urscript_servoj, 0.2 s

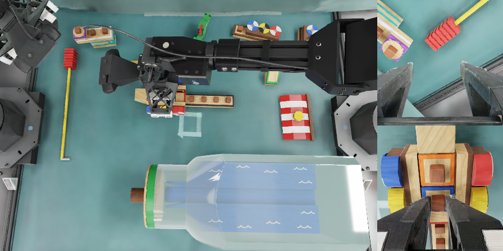R joints -8 41 -26 -2 75 -7, 82 55 61, 1 -1 -100, 100 -2 1, 13. L joints 50 -28 50 1 58 91, 176 321 138, 14 -10 -99, -73 66 -17, 45. Camera -126 4 667, 21 -1 -98, 1 -100 1
servoj([-0.1445, 0.7157, -0.4545, -0.0325, 1.3174, -0.1188]) # right
rq_move(205) # right
servoj([0.8647, -0.4891, 0.8660, 0.0159, 1.0124, 1.5809]) # left
rq_move(78) # left

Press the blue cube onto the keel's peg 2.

servoj([-0.1449, 0.7226, -0.4405, -0.0351, 1.3089, -0.1200]) # right
rq_move(255) # right
rq_move(79) # left
